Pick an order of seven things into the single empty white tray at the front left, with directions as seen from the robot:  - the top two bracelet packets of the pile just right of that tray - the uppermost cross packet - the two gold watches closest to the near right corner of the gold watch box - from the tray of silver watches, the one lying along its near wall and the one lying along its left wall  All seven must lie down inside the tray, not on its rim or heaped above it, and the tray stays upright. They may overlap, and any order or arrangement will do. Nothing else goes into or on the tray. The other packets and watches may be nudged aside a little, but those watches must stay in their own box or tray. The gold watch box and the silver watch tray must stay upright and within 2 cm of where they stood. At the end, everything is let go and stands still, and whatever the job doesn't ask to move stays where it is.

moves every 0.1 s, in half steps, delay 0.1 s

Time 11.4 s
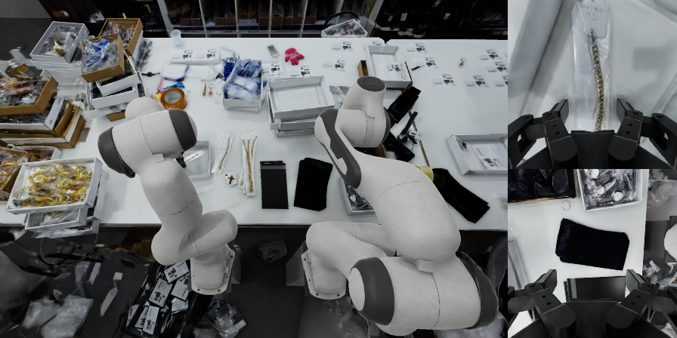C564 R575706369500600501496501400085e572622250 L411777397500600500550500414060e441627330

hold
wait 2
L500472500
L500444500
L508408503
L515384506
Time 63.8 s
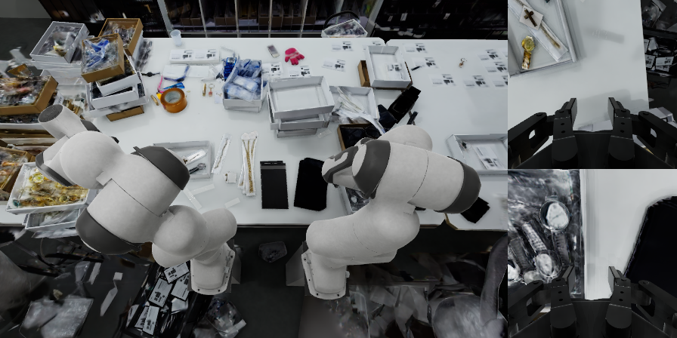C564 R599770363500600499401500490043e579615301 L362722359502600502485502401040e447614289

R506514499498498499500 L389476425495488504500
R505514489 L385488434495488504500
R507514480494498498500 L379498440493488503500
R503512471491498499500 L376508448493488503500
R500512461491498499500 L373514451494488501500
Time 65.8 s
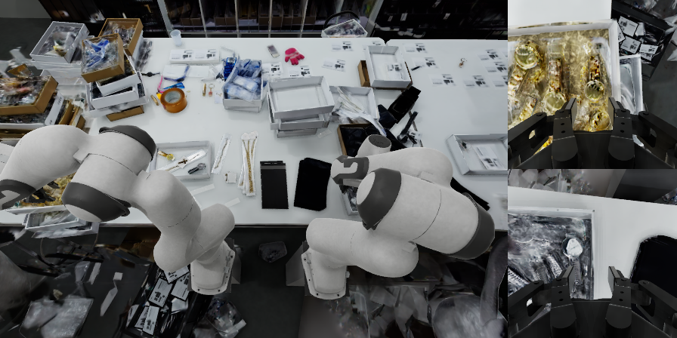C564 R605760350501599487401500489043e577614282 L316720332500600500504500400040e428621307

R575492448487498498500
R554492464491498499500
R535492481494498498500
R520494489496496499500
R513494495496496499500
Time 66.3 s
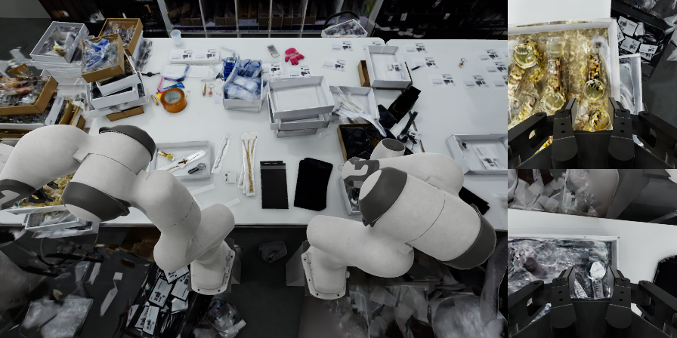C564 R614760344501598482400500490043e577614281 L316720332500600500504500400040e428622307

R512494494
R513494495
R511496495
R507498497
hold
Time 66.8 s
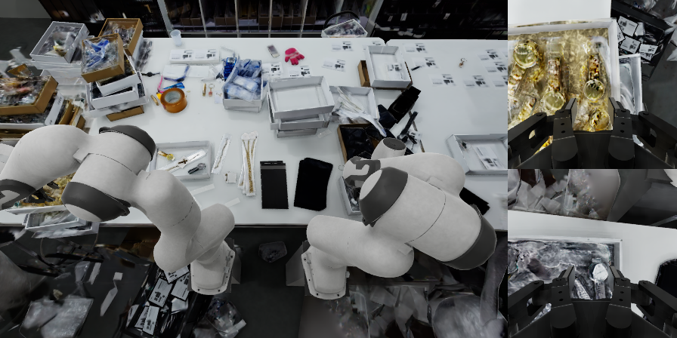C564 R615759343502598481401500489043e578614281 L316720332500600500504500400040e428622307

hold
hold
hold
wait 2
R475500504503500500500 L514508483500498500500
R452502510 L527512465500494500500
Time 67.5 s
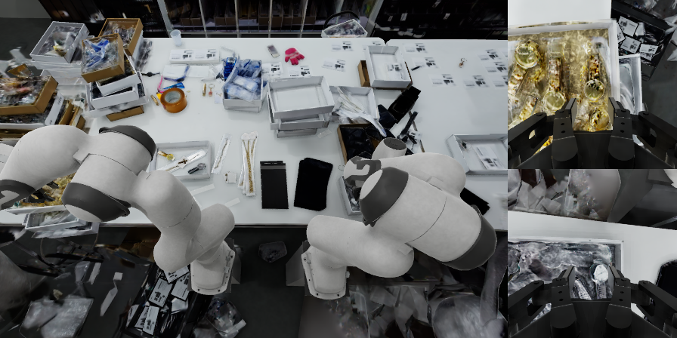C564 R615759343502598481401500489043e578614281 L316720332500600500504500400040e429621306

R422502514507500500500 L538514446500492500500
R400502518510502502500 L542514432499490502500
R406516515512504504500 L538520431498492503500
R424530511513506502500 L532528440498492506500
R452544506510508502500 L520538460497494508500
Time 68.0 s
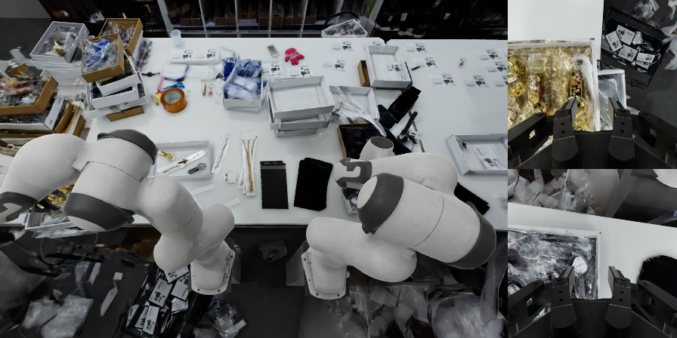C564 R605760345503598482401500485043e577614280 L323723324504600501507501400040e431619301

R469554503506508502500 L508546474497496508500
R477554501504508501500 L500542486495498507500
R481552503503508502500 L492536490495498507500
R482546505502508501500 L489530492495498507500
R485538504502506501500 L485530494496498509500
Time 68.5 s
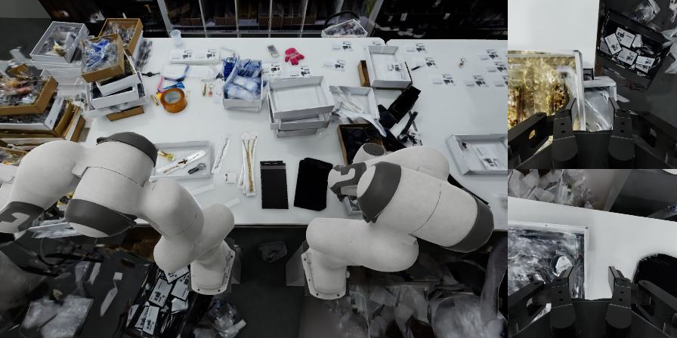C564 R601767345502599485401500486043e578614286 L327729320504600502509501400040e433618299

R485528507503506500500 L482524495497498508500
R489518509504506501500 L483520496495500507500
R487516508504506501500 L482514497495500507500
R488514506503506500500 L481510499497500508500
R493514500503506500500 L479510505498500506500
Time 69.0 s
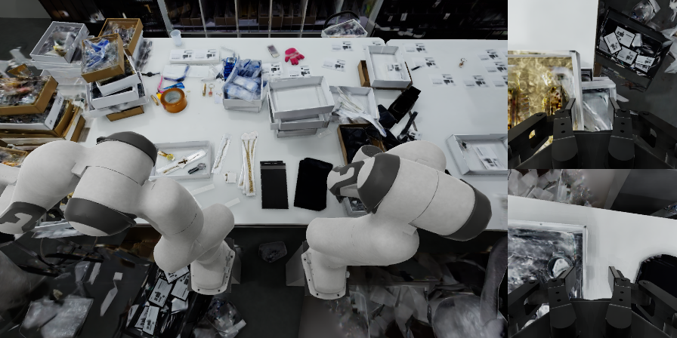C564 R601769345502599485401500486043e579614291 L327731320503600501509501400040e432619300

R496514495503506500500 L480510511497500505500
R502512487 L483510517
R507510480 L482508522
R508510474 L480506518
R512508469 L479502512498496506500
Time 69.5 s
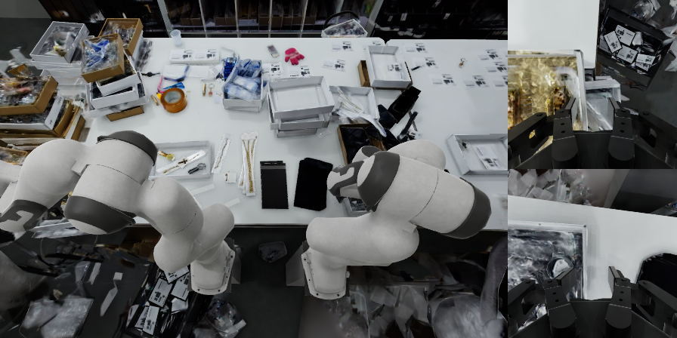C564 R602770344502599485401500487043e580614291 L327732322502600501507500400040e432619300

R509508472 L479502510498496506500
R505506479 L480502508498496503500
R495486489 L482484505
R490466498 L483466503
R494438501 L483444507
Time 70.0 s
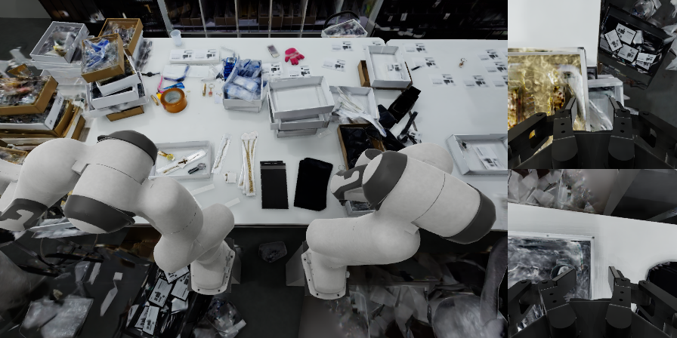C564 R604771342502599485401500487043e581614289 L326732322501600501508501400040e432619301

R502414504 L486426510
R528424512500502500500 L478432528497502500500
R553440518498502499500 L469444544496506499500
R566464517496502499500 L463464553494508498500
R574484513493500500500 L461480556494508498500
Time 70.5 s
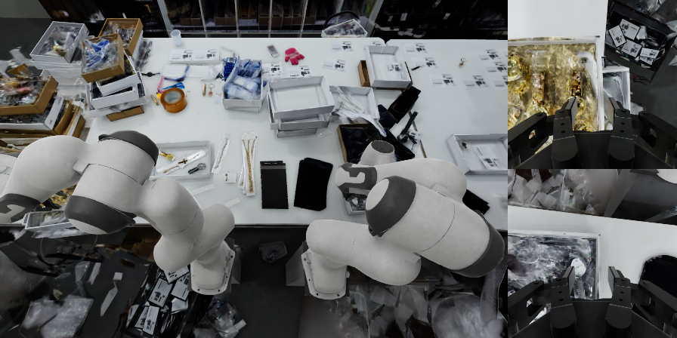C564 R607760344502599484401500489043e580615277 L322722327499600502507502400040e432619301

R554494506493500500500 L467494540495504497500
R536500501493500500500 L478502521495502497500
R519502497 L487502505495502497500
R509502494 L491498499
R506500495 L495496497
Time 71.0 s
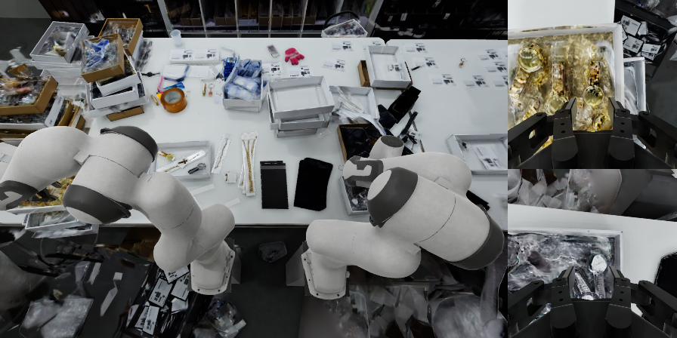C564 R615759346503598482401501489043e581614281 L318721334498600501504501400040e430621305

R505498496 L497494498
R505496496 L495496497
R504498498 L495498497
L497502498
hold
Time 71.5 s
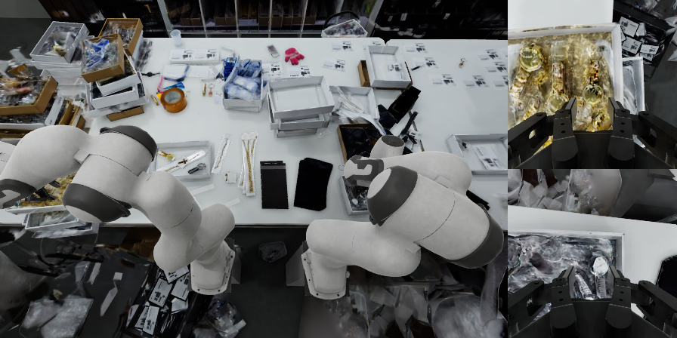C564 R616759345503598480401501489043e581614281 L317720333500600500504500400040e429621306

hold
hold
hold
hold
hold
R475500494502500501500 L500514503496498499500
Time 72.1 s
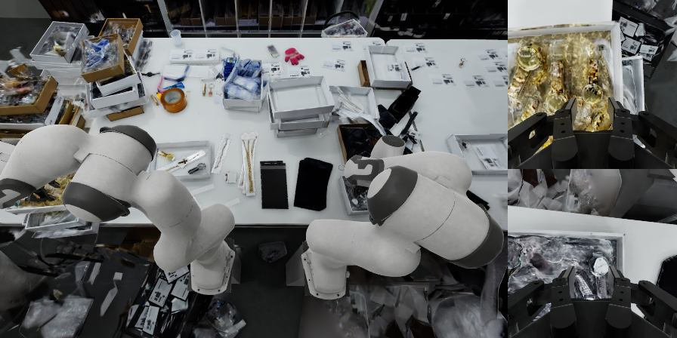C564 R616759345503598480401500489043e581614281 L317720333500600500504500400040e428621307

R452500491503500502500 L501530506491496499500
R425502485506500502500 L501546506491496499500
R404500480509500501500 L498556506490494500500
R409512483509502501500 L495554504492494501500
R423522488510502500500 L493550503495496504500
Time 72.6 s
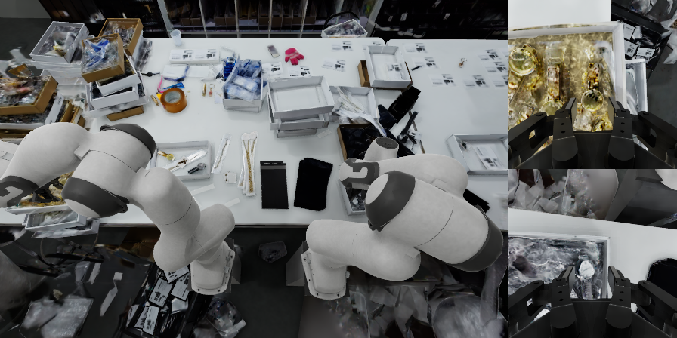C564 R607760342502598480401499487043e580614280 L318727334503600495504495400040e427623310

R447536495510502500500 L491540503497496505500
R466548500508504499500 L493534503499496504500
R476548503506504499500 L495524504501496506500
R483548503 L495516504503496507500
R485542504 L495512504503498507500
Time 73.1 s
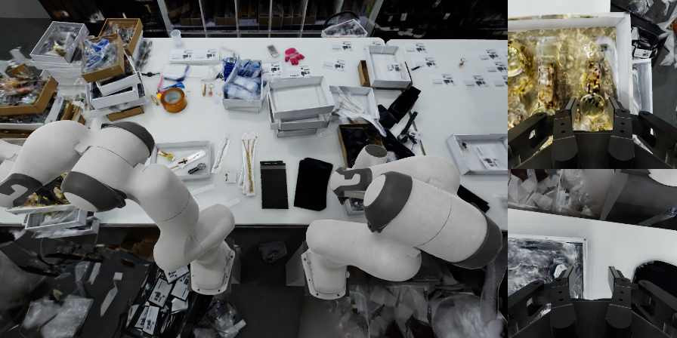C564 R601766341501599483401499487043e580614282 L318731333503600494504493400040e425625312

R487536505 L497512505501498506500
R488526506 L498512503
R490516508 L498512503
R490510510 L500512503
R491506513 L503510502
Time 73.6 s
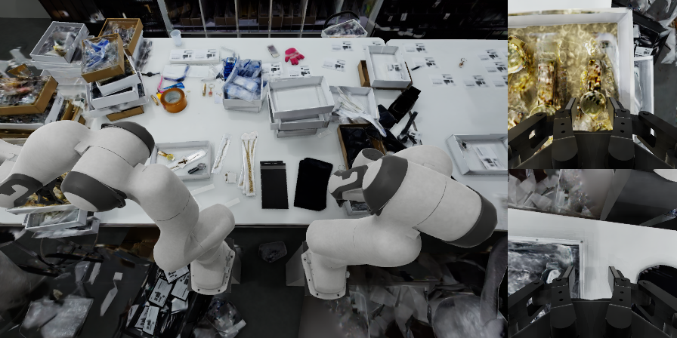C564 R601770340501598482401499487043e581614289 L317731334502600494504494400040e425625312

R496504512 L505508503502498501460
R501504513 L506508502500498500460
R506504509 L506504502500498500464
R510504507 L506504502500498500467
R515504506 L506504502500498500467
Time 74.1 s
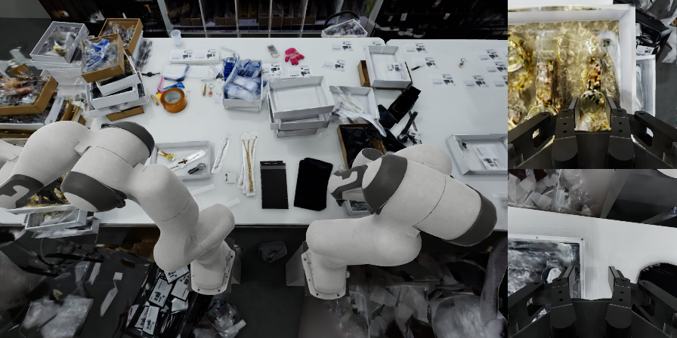C564 R601770341501598483401499488043e581614289 L316732334501600494505494400033e424625312

R518504505 L506504502500500500467
R515504503 L506504502
R512504504 L506504502
R509504501 L506504502
R509504501 L506504502
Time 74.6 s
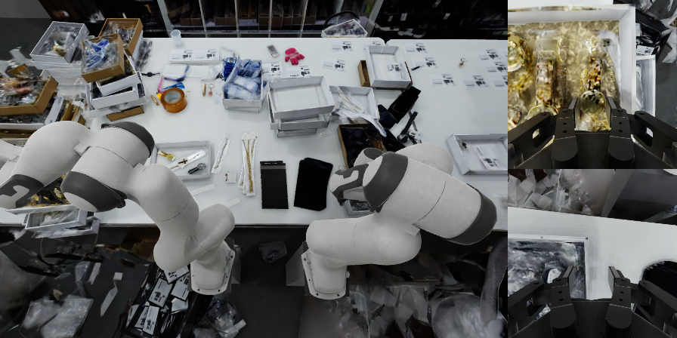C564 R602771342501599483401499489043e581614290 L316732334501600494505494400033e424625312

R509504501 L506504502
R509504501 L506504502
R509504501 L506504502
R507504500 L506504502
R504504501 L506504502
R504502501 L506504502
R504502501 L506504502
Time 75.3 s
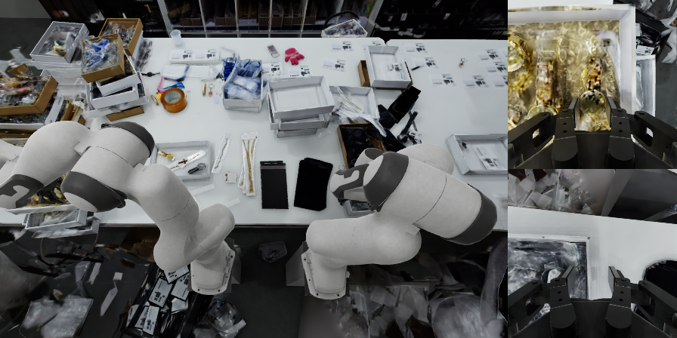C564 R603771342501599484401499490043e581614289 L316732334501600494505494400033e425624312

R503502500 L506504502
R502484504 L506484502
R503466507 L506464502
R506440509 L506434502
R509414511 L506404502
R529420515498498499500 L521378508
R546436518 L535362510
R557460513496498499500 L574390527498498496490
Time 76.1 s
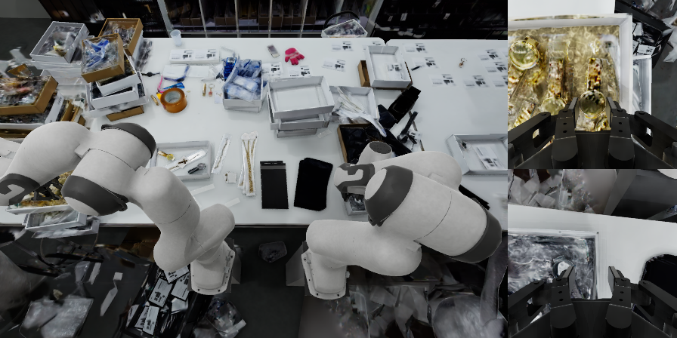C564 R606763345502599483401500489043e581614282 L317724336499600496506496400033e427623309

R562478509493498500500 L607424543
R542488503493500500500 L633458554498498496490
R523494499493500500500 L651482556
R506498495493500500500 L658494554500498497490
R497496493494498501500 L655496550
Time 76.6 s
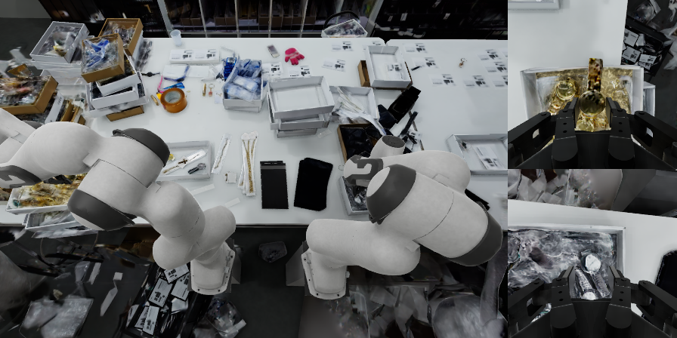C564 R615760347503599483401501489043e581614282 L334715348501600496507496400033e437617300

R495494494 L645504550
R496492495 L636512553503498502490
R495492497 L624528557
R496494499 L614542560
R494494501 L601558561502498504490
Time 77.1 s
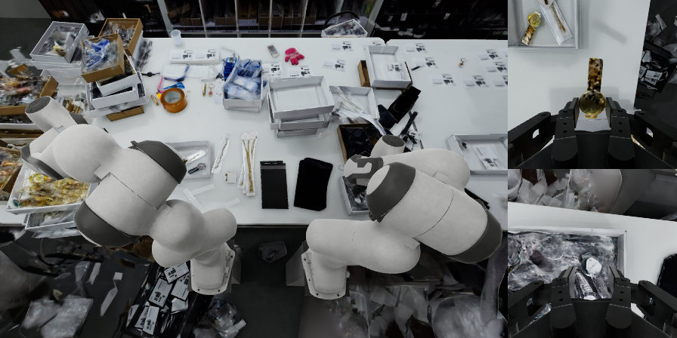C564 R616760346502598481401500488043e581614283 L360719362502600497509497400033e446615293

R494494501 L592568564
R494496501 L585576567
R494496501 L577582571502496501490
R494498501 L574588576
R496500499 L570592578
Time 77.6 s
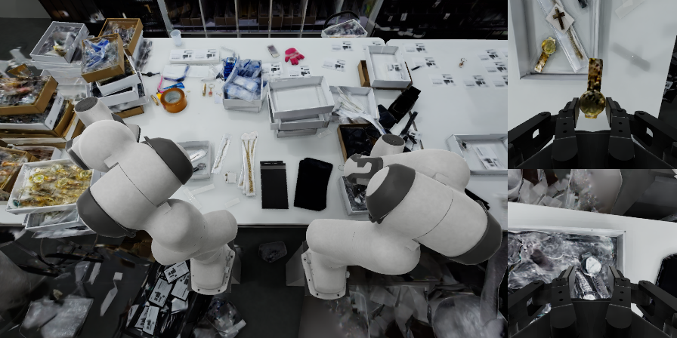C564 R616759347503598481401500488043e581614283 L380736377500600499510499400033e446615298

R496502499 L555594568502496501490
R497502498 L543596557
R497504498 L523594538
R497504498 L510592524
R497502498 L498590513
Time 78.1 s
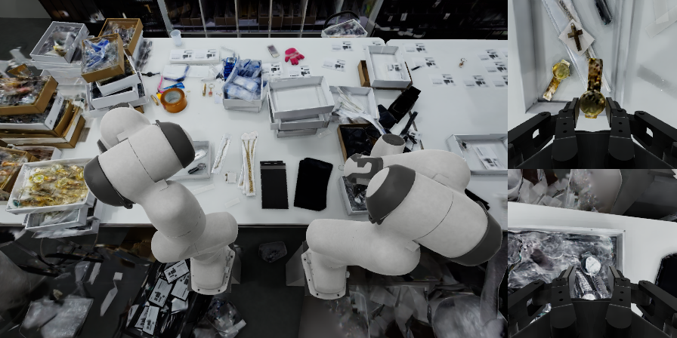C564 R615759347502598481401500488043e581614282 L390753387500600500511500401033e444618311

L492588509
L490578508
L488568506
L488552506
L487540508
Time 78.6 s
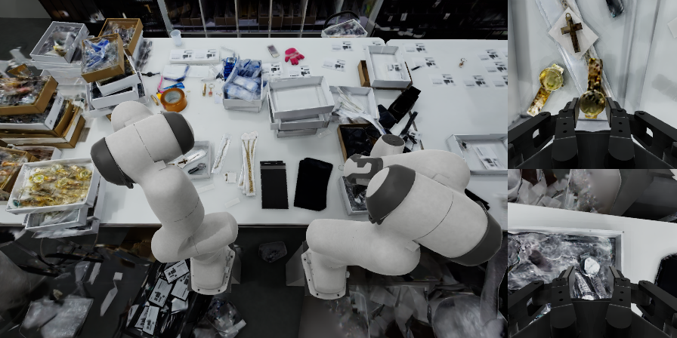C564 R615759346502598481401500488043e581614282 L391770387500600499513499401033e441624324

L486522510
L485508511
L484498513
L484492513
L484492513
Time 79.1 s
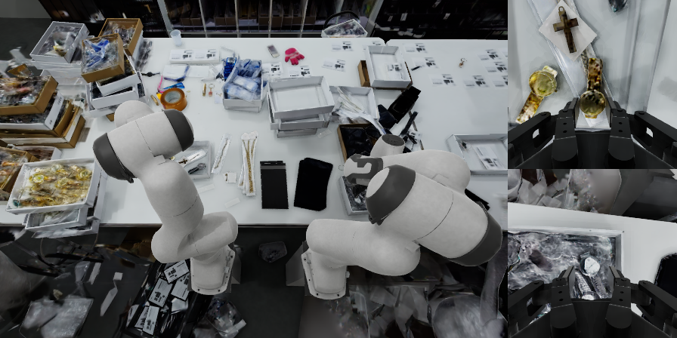C564 R615759346502598481401500488043e581614282 L391773386500600499513499401033e440626327

L488494511
L493498507500502497517
L498500503500502497517
L503502500497500498517
L505500496497500498510
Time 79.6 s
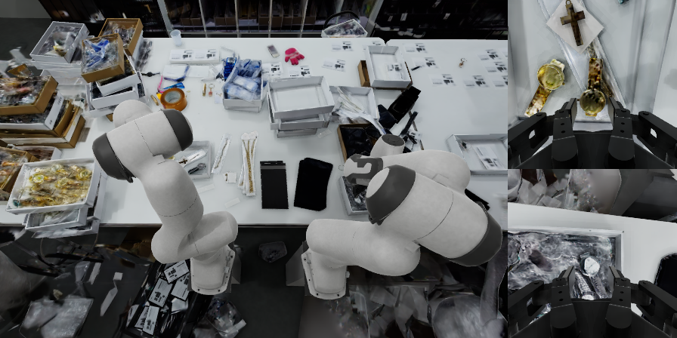C564 R615759346502598481401500488043e581614282 L389773388499600501512501401044e439626327

L505500496
L504500498
hold
hold
hold
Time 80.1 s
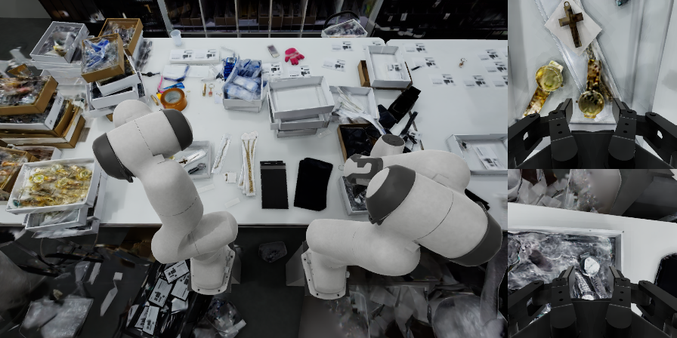C564 R615759346502598481401500488043e581614282 L389773388501600500511500401050e439626328

hold
hold
hold
hold
hold
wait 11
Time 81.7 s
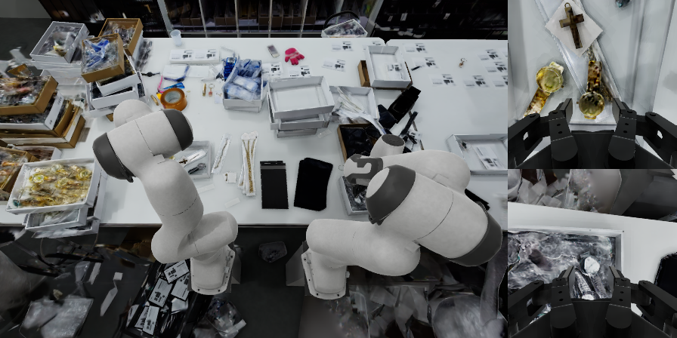C564 R615759346502598481401500488043e581614282 L390773388500600500512500401050e440626327

R502516497498506499506 L498474499
R506532495498510499506 L498448499
R507548490497510500500 L501414498
R510558485497508500500 L501388498
R512558486497506500500 L499374492
R511554488 L496370485
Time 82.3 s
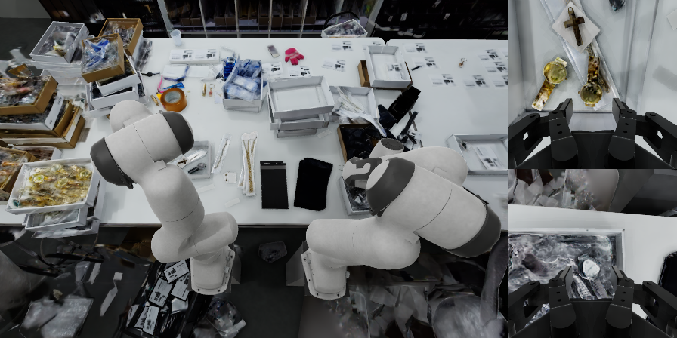C564 R615765345501598482400500493049e582614288 L388761388499600498511498401050e442622319

R510546490 L486370471
R510540492 L479370461
R509528494 L469374449
R508518496 L462376442
R508512499 L466396444
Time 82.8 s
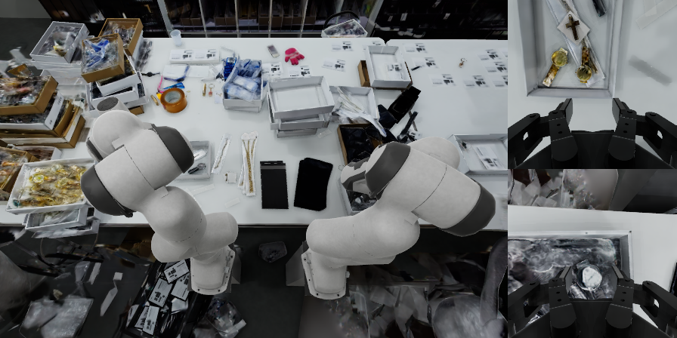C564 R615770344501598482400500495049e584615295 L382738382500600498512499401050e446616303

R507508500 L470412452
R507506500 L485446470
R507506500 L494470484
R507506500 L502490494501506498500
R507506500 L504498498501506498500
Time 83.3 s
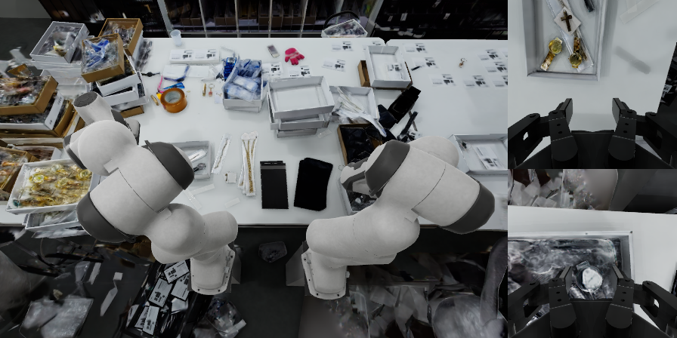C564 R615771344501598482400500495049e584615296 L378728376500600500514500401050e448614293

R507504500497498500460 L504498498501506498500
R504502501497498500460 L503498500501506498500
R503500502498498499460
R500498503500498500464
R502498501500500500465
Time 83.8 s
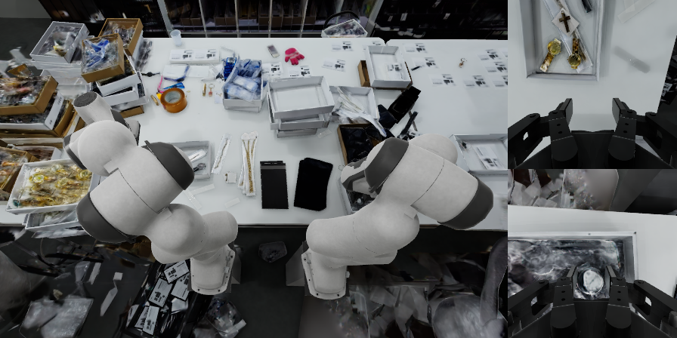C564 R616772344501598481400500494035e584615298 L378728375500600499512499401050e448614293

R502498501500500500465
R502498501500500500465 L504498501
L504498501
L504498501
L503500502
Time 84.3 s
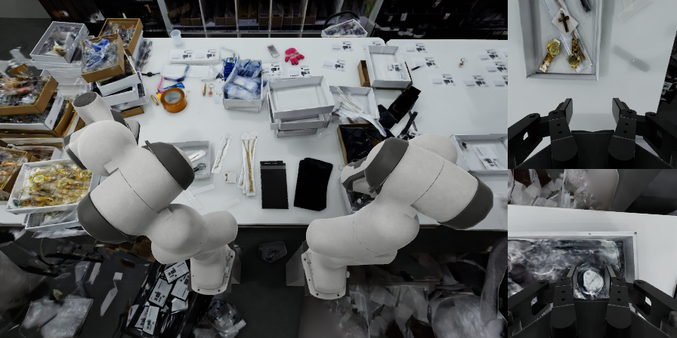C564 R616772344501598481400500494035e584615298 L378727375500600499511499401050e448614293

hold
hold
hold
hold
hold
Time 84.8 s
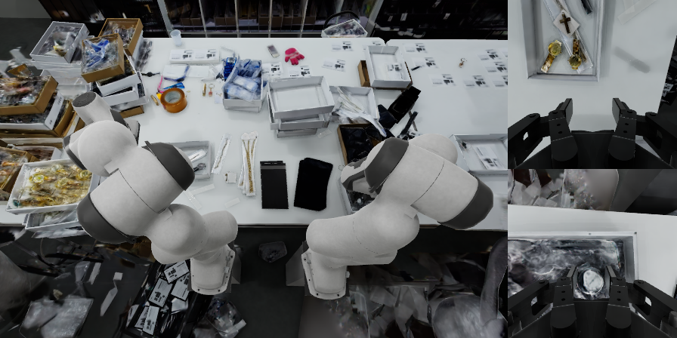C564 R616772344501598481400500494035e584615298 L378727376501600500512500401050e448614292

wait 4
R501478506
R500458510
R499430516
R497406522
R490384525
R483370527
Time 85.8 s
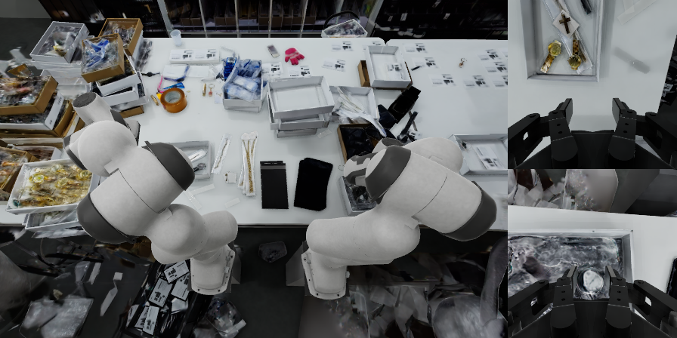C564 R618762347501598479400499493035e582615289 L379727375501600500512500401050e448614292

R452382537506496499490
R425398548504492501490
R393430562504486501490
R375456574503482502490
R366476577502480501490
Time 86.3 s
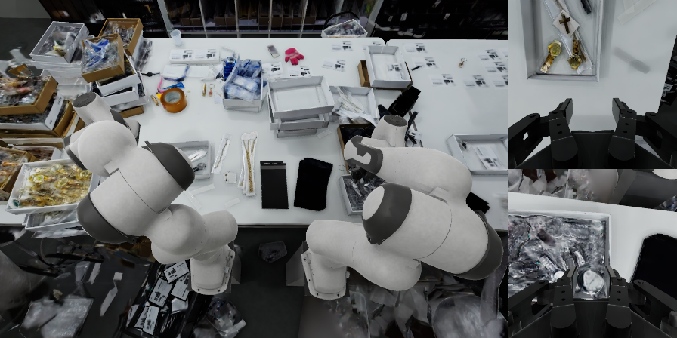C564 R607743360502599484401499486035e578615276 L379727375501600500512500401050e448614292

R369486577499480502490
R369492572499480502490
R372496569497482500490
R369502562497482500490
R365506557498482499490
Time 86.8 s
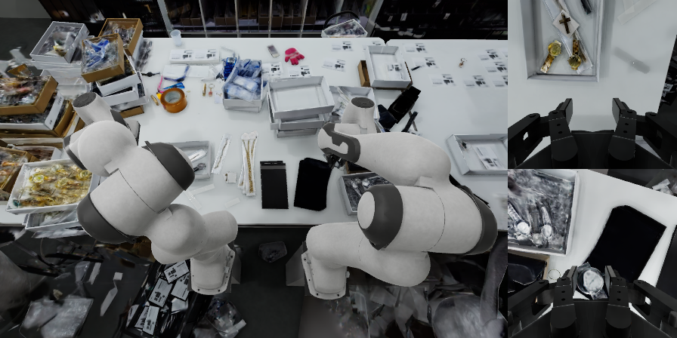C564 R582739375502599487404498470035e577614281 L379727375501600500512500401050e448614292

R359510548498482499490
R358514543498482499490
R356518536500482500490
R355522530500482500490
R355524530503482500490
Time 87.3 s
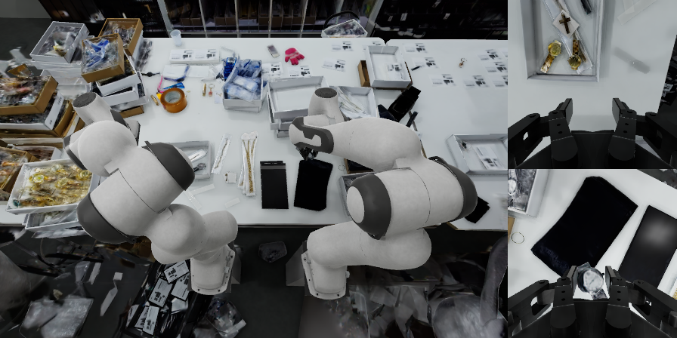C564 R554738383503599488410497457035e572614291 L379727375501600500512500401050e448614292

R355524530503482500490
R355524530504482501490
R353524532504482501490
R353526532503482502490
R352526534503482502490
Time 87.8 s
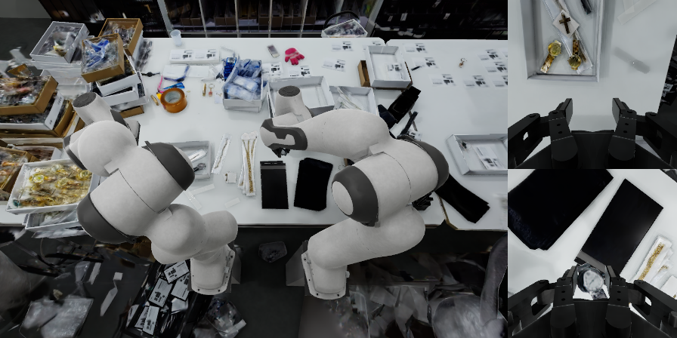C564 R529740388503599490417497445035e566615300 L379727375501600500512500401050e448614292

R352526534503484502490
R351526535504484501490
R350526537504484501490
R350528537506482499490
R352528541506482499490
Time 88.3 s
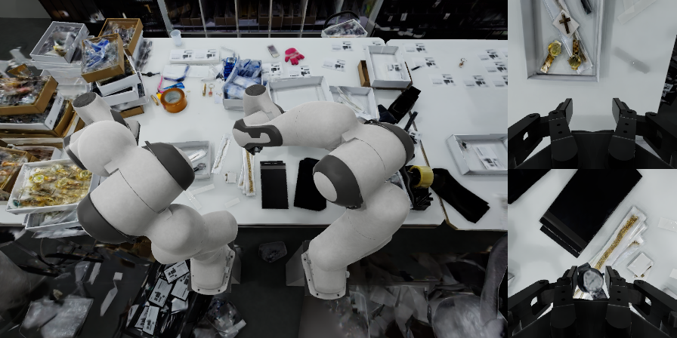C564 R500742392501600492425496434035e557620311 L379727376501600500512500401050e448614292

R354528542507480497490
R355526543505480496490
R355526543506480495490
R357524542506480495490
R355524543506480495490
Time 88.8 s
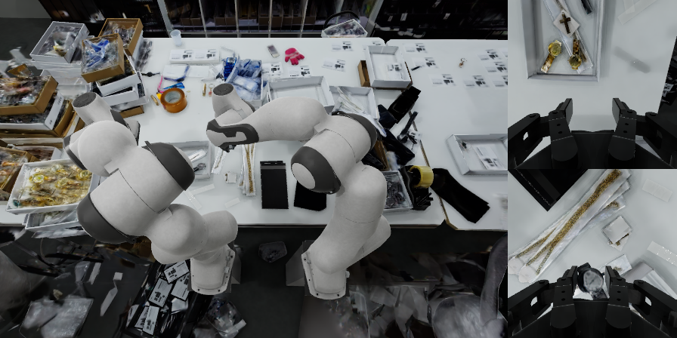C564 R469744398499600495437496422035e545629324 L379727376501600500512500401050e448614292

R354524542506482495490
R352524545506482495490
R359534545506482495490
R364544544508480496490
R399568540506486495490
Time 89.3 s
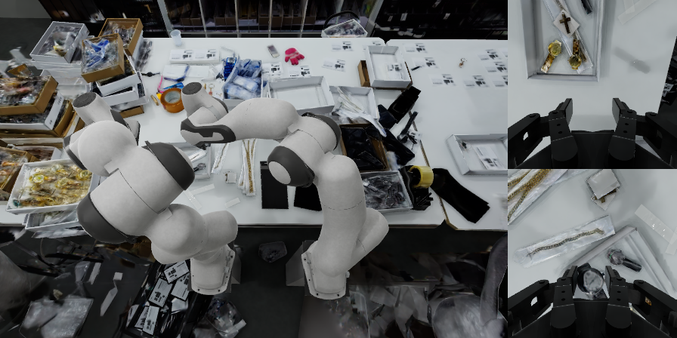C564 R445746402498600497447497415035e533641332 L379727376501600500512500401050e448614293

R430586534506492495490
R463600528505496493490
R486606524505498493490
R494594523506498495490
R495580521508498496490
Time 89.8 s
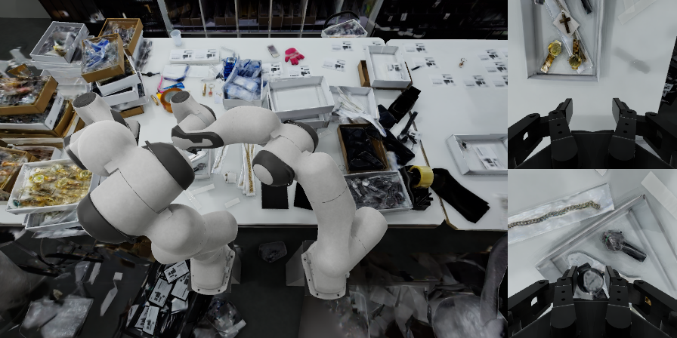C564 R434761404499600496450496413035e524656338 L378728376501600500512500401050e448614293

R495562518509498497490
R493548517511498498490
R494530515511498498490
R494518515511498498490
R495510514509498497490
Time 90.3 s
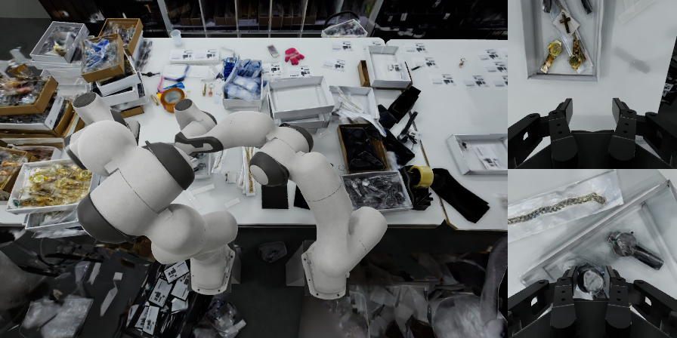C564 R434771405499600495450496413035e522662340 L378728376501600500512500401050e448614293

R497506515509498497490
R498506513509498497490
R499508512509498497490
R499508509507498497515
R498506506506500499515
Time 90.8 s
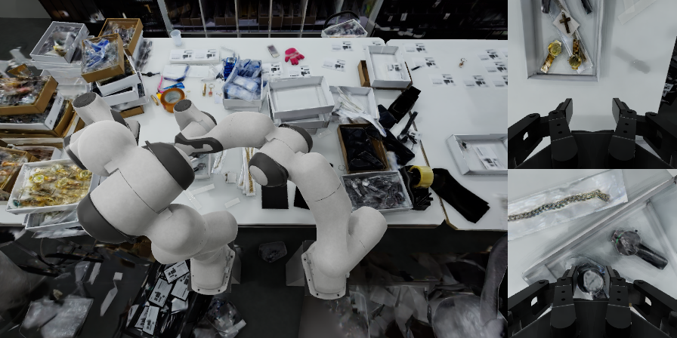C564 R434772406500600498452498412035e521662340 L378728376501600500512500401050e448614293

R498504503503502500515
R500500503503502500509
hold
hold
hold
